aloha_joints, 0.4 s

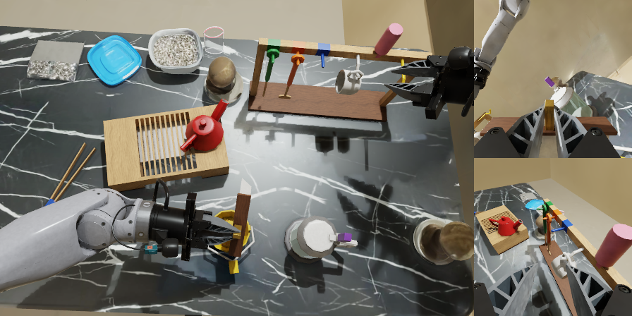R joints 13 -19 -26 -72 68 6 60, 509 -301 292, 40 71 -57, 87 -50 0, 32. L joints 58 -29 -11 -106 3 -46 -8, 234 -19 171, -6 -100 -4, -73 8 -68, 10. Camera 164 3 854, 30 -3 -95, 3 -100 4
[1.011, -0.510, -0.186, -1.851, 0.052, -0.807, -0.132, 0.12, 0.224, -0.332, -0.459, -1.254, 1.195, 0.107, 1.042, 0.38]

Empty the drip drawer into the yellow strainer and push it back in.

[0.908, -0.442, -0.185, -2.002, -0.028, -0.655, -0.284, 0.00, 0.224, -0.332, -0.459, -1.254, 1.195, 0.107, 1.042, 0.39]
